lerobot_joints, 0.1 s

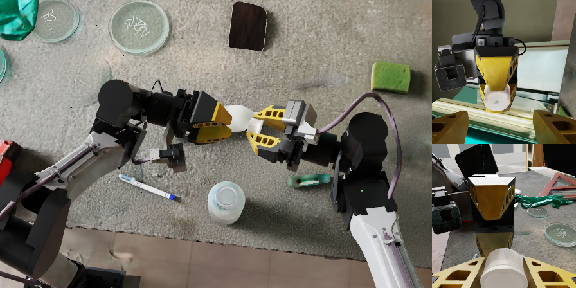R joints 12 76 48 15 -63 -9, 304 -60 284, 23 97 -9, 97 -24 -4, 27. L joints -21 100 54 63 79 69, 303 -5 276, -17 -98 5, -7 -4 -100, 52. Camera 53 -19 1049, 27 3 -96, 12 -99 0
{"right_j1.pos": 12.2, "right_j2.pos": 75.7, "right_j3.pos": 47.8, "right_j4.pos": 15.4, "right_j5.pos": -63.2, "right_j6.pos": -8.9, "right_grip.pos": 29, "left_j1.pos": -20.7, "left_j2.pos": 100.2, "left_j3.pos": 54.4, "left_j4.pos": 62.9, "left_j5.pos": 78.8, "left_j6.pos": 69.4, "left_grip.pos": 55}

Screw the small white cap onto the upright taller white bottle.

{"right_j1.pos": 12.7, "right_j2.pos": 73.5, "right_j3.pos": 46.5, "right_j4.pos": 16.4, "right_j5.pos": -66.4, "right_j6.pos": -8.6, "right_grip.pos": 14, "left_j1.pos": -21.1, "left_j2.pos": 98.3, "left_j3.pos": 54.5, "left_j4.pos": 62.3, "left_j5.pos": 78.4, "left_j6.pos": 70.1, "left_grip.pos": 56}
